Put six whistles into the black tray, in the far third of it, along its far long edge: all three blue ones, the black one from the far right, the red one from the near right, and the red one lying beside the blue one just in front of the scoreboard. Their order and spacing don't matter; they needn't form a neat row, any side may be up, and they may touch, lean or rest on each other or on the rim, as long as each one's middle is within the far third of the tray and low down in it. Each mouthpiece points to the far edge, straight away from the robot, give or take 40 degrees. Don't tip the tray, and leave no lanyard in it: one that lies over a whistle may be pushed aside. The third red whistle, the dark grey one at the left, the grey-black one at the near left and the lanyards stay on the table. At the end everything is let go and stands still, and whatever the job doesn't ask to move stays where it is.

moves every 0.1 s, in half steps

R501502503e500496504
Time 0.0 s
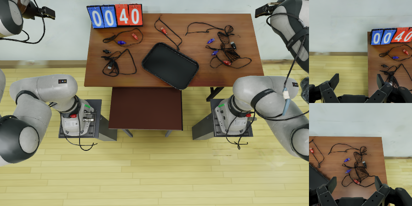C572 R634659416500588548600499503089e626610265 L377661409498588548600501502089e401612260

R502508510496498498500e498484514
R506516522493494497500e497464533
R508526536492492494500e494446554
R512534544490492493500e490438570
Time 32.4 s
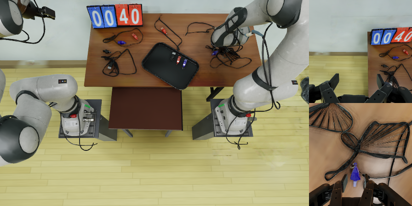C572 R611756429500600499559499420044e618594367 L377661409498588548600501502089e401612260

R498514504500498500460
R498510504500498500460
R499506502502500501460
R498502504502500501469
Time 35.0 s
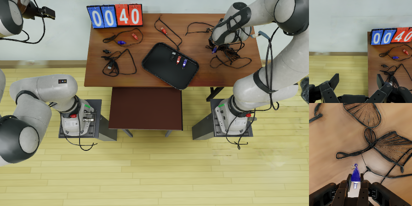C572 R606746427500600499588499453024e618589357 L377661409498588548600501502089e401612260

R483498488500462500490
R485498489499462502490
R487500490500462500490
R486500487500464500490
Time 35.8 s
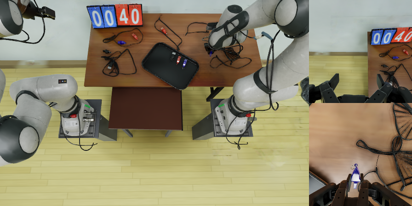C572 R599746422500600500599500513024e617589355 L377661409498588548600501502089e401612260

R485498489500464500490
R485498489500464500490
R485498489500462500490
R485500489500462500490
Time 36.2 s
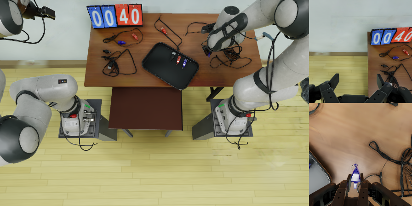C572 R596746421500600500593500537024e617588354 L377661409498588548600501502089e401612260

R486500487500462500490
R487498490500462500490
R485498489500462500490
R485498489500462500490
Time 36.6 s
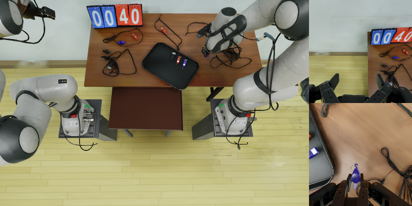C572 R592746418501600500576499565024e616588353 L377661409498588548600501502089e401612260

R486500487499462502490
R487500490499462502490
R487498490500464500490
R483498488500464500490
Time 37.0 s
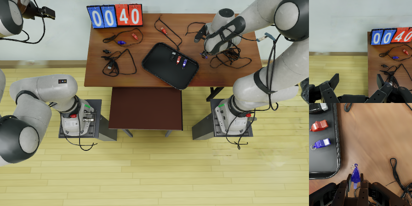C572 R589746416500600500555500583024e615588353 L377661409498588548600501502089e401612260

R484498487500462500490
R485498489500462500490
R487500490500462500490
R485500489500462500490
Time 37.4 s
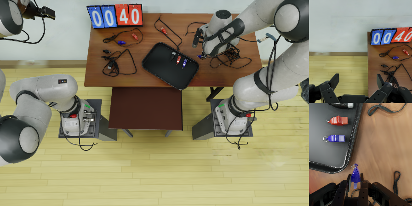C572 R585746414501600500529500596024e615588352 L377661409498588548600501502089e401612260

R486500487499462502490
R485498489499462502490
R487498490500464500490
R485498489500464500490
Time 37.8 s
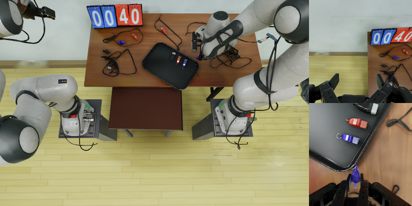C572 R582746412500600500504500600024e614588351 L377661409498588548600501502089e401612260

R486500487500462500490
R485500489500462500490
R485498489502462501490
R485498489500462500490
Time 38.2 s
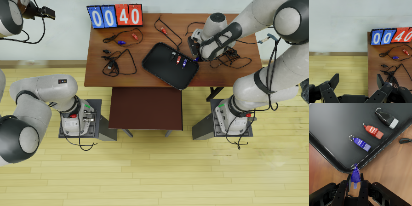C572 R578746410500600500475500597024e613588351 L377661409498588548600501502089e401612260

R486500487500462500490
R487500490500462500490
R486500492500462500490
R484500491499464502490
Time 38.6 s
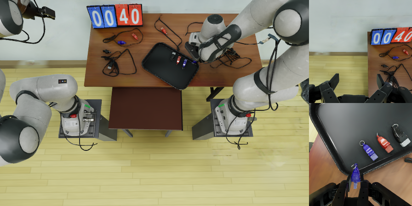C572 R575746408500600500446500584024e612587350 L377661409498588548600501502089e401612260

R485500489499464502490
R485500489500462500490
R485500489500462500490
R485500489500462500490
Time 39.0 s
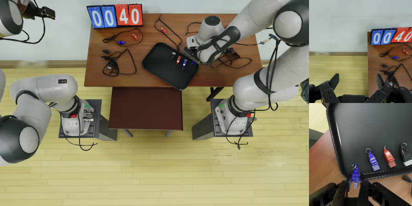C572 R572746406500600500427500568024e612587350 L377661409498588548600501502089e401612260

R485500489499462502490
R486502492500462500490
R490510493500470500490
R492518494500476500490
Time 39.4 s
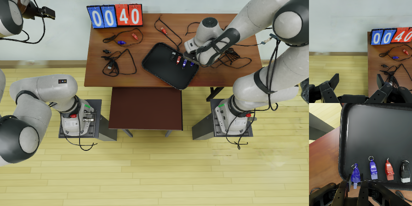C572 R569747403501600501410500544024e611588351 L377661409498588548600501502089e401612260

R493530497499488502490
R496534500
R497534501
R497528501
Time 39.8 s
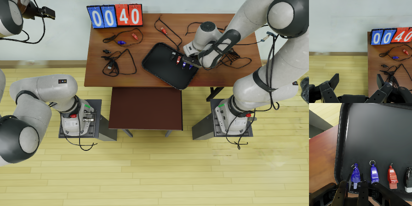C572 R568753403500600500409500541024e611591359 L377661409498588548600501502089e401612260

R499520502
R499514502
R499508502500500500514
R499504502500500500514
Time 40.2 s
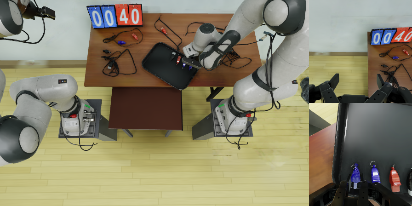C572 R568756403500600500409500541024e610593362 L377661409498588548600501502089e401612260

R497502501500500500514
R500502500500500500507
R500494500
R500486500
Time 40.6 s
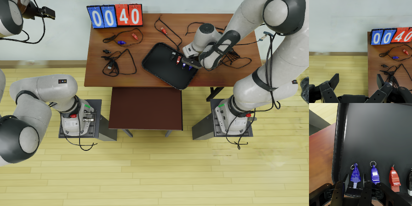C572 R568755403500600500409500541038e610592361 L377661409498588548600501502089e401612260

R500466500
R503452499
R512434497
R520426493
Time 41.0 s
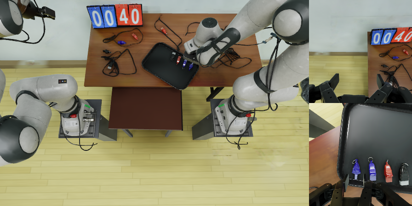C572 R568747404500600501409500541038e612588352 L377661409498588548600501502089e401612260

R532420492498500499510
R534420493498498499510
R542420494499498502508
R548422494
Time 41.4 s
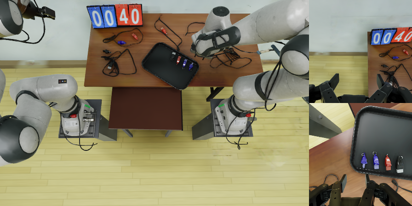C572 R577728404500600501409500541048e610584323 L377661409498588548600501502089e401612260

R532456492
R507488494
R494510498
R499504502
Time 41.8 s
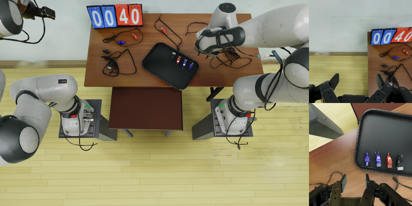C572 R579725403500600500409499541048e612584316 L377661409498588548600501502089e401612260

hold
hold
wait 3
Le499498502
L502502505499496497500e498494506
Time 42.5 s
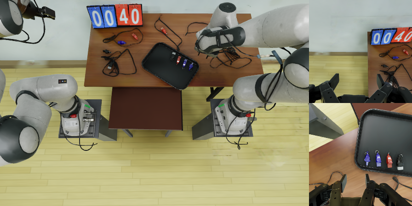C572 R579725403500600500409499541048e612584316 L377661409498588548600501503089e401611260

L504502510497492497500e495486513
L507504518496490494500e491476522
L510506524496488494500e486470527
L511508526495484491500e484466532
